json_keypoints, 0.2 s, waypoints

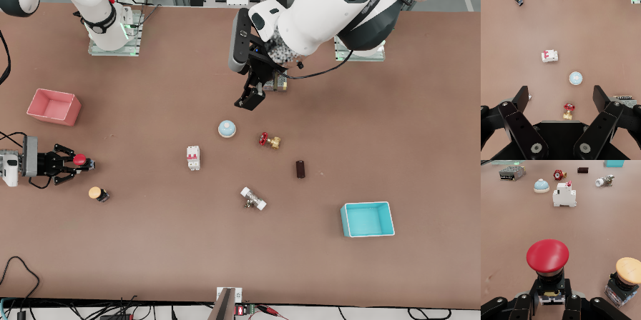R 579 -503 79, -18 80 -57, 98 19 -4, 31. L 482 21 418, -3 -46 -89, -100 7 0, 88. Camera 868 28 1041, -31 0 -95, -2 100 1
{"right": {"points": [599.8, -599.3, 147.3, 553.4, -507.9, 79.9, 603.7, -498.1, 78.0]}, "left": {"points": [485.6, 76.5, 524.0, 428.2, 24.3, 417.7, 535.8, 17.3, 417.8]}}

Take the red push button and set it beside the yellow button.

{"right": {"points": [612.9, -603.3, 126.6, 587.3, -506.6, 59.4, 607.2, -503.5, 59.4]}, "left": {"points": [485.8, 76.5, 524.0, 427.9, 24.5, 417.8, 536.1, 17.1, 417.8]}}
